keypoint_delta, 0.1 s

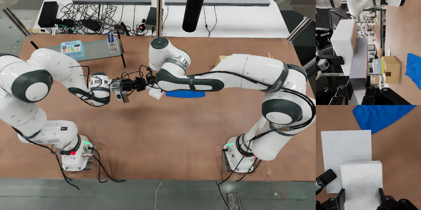R 16 857 480, -1 100 -2, 85 0 -53, 59. L -28 895 535, 100 1 8, -1 100 0, 25. Camera 1159, 2 91 40, 100 -2 0

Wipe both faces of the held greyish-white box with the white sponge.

R500504493535500483469500524 L500500500500475500500525500
